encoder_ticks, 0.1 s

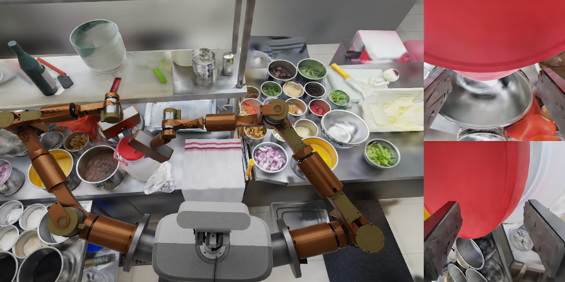R joints 24 109 1 -58 100 49 112, 334 308 252, 16 56 -81, -22 -78 -58, 37. L joints -11 36 -10 -118 -100 100 61, 430 405 245, 10 18 -98, -65 76 8, 52. Camera -134 -2 1154, 51 1 -86, 3 -100 0
2320,3289,2054,1392,3185,2606,3321,37,1920,2458,1933,707,908,3189,2747,52

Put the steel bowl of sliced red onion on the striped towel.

2333,3244,2047,1313,3187,2607,3362,36,1901,2435,1918,698,886,3215,2750,53
